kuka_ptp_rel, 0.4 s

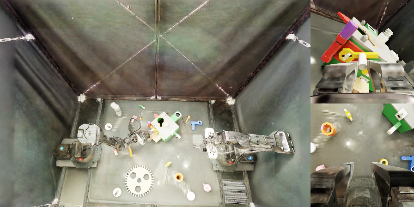R joints -1 -39 28 1 84 -1, -1 -257 276, 0 29 -96, 100 1 0, 27. L joints 5 22 51 -31 -65 -33, 139 30 85, 54 -82 -17, -56 -51 66, 13. Camera -223 0 1250, 44 0 -90, 2 -100 1

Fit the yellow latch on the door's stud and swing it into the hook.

R: GRIP(27.4)
L: PTP_REL {A1 -4.61, A2 2.41, A3 -3.97, A4 -12.50, A5 2.27, A6 30.16}
L: GRIP(0.0)
